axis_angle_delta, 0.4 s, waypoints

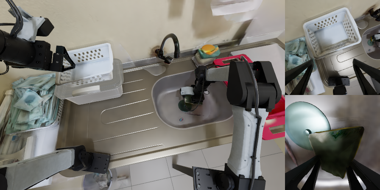R 428 -246 20, -1 -1 -100, 100 4 -1, 58. L 270 321 466, 47 1 -88, -1 -100 -2, 98. Camera 49 3 716, 47 11 -87, 13 -99 -6

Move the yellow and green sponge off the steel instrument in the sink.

right position: 0.0 0.0 -0.1; rotation: -0.12 0.99 -0.04 0.5; gripper: 8.2
left position: 0.0 0.0 0.0
